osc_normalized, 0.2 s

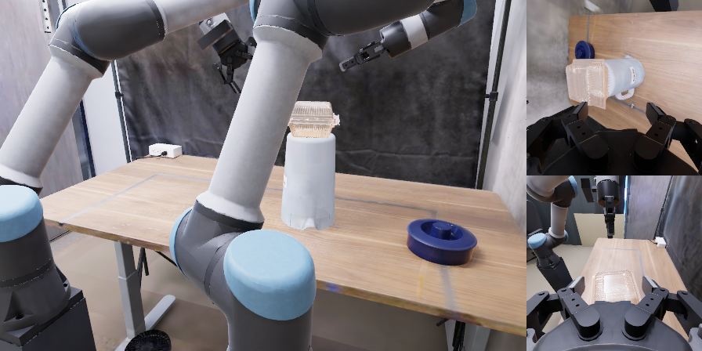R 588 -243 444, -8 88 -47, 100 9 0, 85. L 555 -2 398, 10 -55 -83, -14 82 -56, 85. Camera -367 -376 486, 88 33 -34, 35 -94 0

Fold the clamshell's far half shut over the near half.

done
